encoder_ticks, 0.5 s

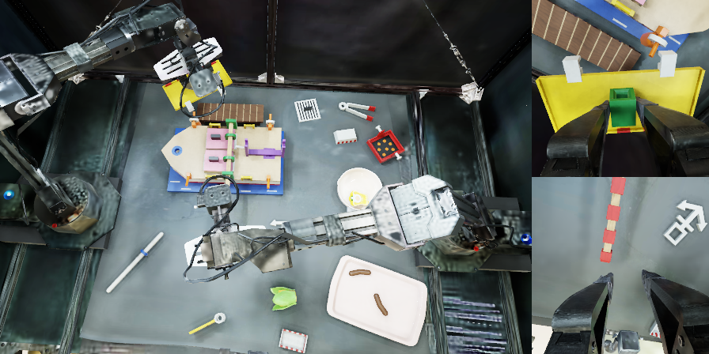R joints 13 38 -42 -11 93 89, -94 58 156, 19 4 -98, 26 -97 1, 28. L joints 45 11 -1 1 77 101, 308 179 163, 3 -2 -100, -55 84 -3, 24. Camera -208 -18 899, 35 2 -94, 6 -100 0
2198,2483,1566,1920,3107,3060,28,2565,2171,2038,2054,2920,3196,24

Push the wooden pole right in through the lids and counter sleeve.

2246,2635,1407,1882,3133,3246,0,2495,2209,1965,2069,2947,3302,12
